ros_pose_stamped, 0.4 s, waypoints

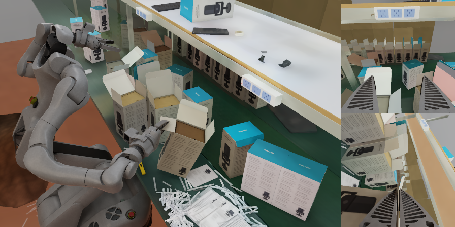R 323 -346 284, 81 58 -8, 16 -8 98, 4. L 334 320 408, 93 -1 -37, -2 -100 -3, 119. Base. Camera -163 -1315 1078, 38 73 -56, 89 -47 0
right_pose: {position: {x: 0.3234, y: -0.3455, z: 0.2845}, orientation: {x: 0.386, y: 0.626, z: 0.625, w: 0.260}}
right_gripper: {position: 0.0035}
left_pose: {position: {x: 0.3337, y: 0.3201, z: 0.4081}, orientation: {x: -0.826, y: 0.019, z: -0.563, w: 0.006}}
left_gripper: {position: 0.1190}
base: {forward: 0.0000, left: 0.0000, turn_left: 0.000}

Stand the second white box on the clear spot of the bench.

right_pose: {position: {x: 0.3181, y: -0.3447, z: 0.2740}, orientation: {x: 0.397, y: 0.618, z: 0.630, w: 0.252}}
right_gripper: {position: 0.0000}
left_pose: {position: {x: 0.3336, y: 0.3201, z: 0.4081}, orientation: {x: -0.826, y: 0.019, z: -0.563, w: 0.006}}
